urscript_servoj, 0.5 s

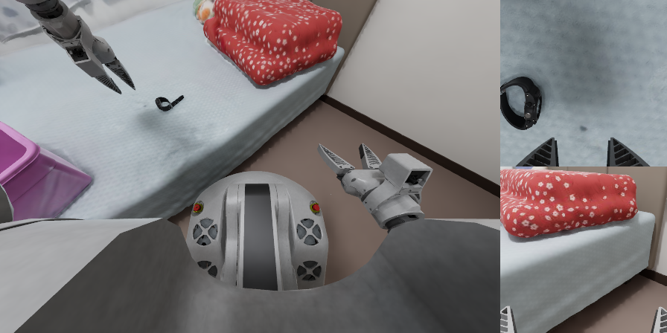R joints -148 6 8 -168 6 0 7, 287 -258 121, 94 0 -34, 0 -100 1, 119. L joints -77 -9 -128 -80 -14 -47 32, 558 511 142, 28 16 -95, -47 88 1, 42. Base. Head 0 62. Camera 35 25 482, 46 0 -89, 0 -100 0
servoj([-2.5872, 0.0998, 0.1450, -2.9374, 0.1131, 0.0003, 0.1275]) # right
rq_move(2) # right
servoj([-1.3485, -0.1592, -2.2366, -1.3908, -0.2452, -0.8251, 0.5565]) # left
rq_move(165) # left
set_base([0.000, 0.000, 0.0000])
set_head([0.0000, 1.0893])

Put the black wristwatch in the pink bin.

servoj([-1.2762, -0.1426, -2.2662, -1.2336, -0.2997, -0.8975, 0.5101]) # left
rq_move(163) # left
set_base([0.000, 0.000, 0.0002])
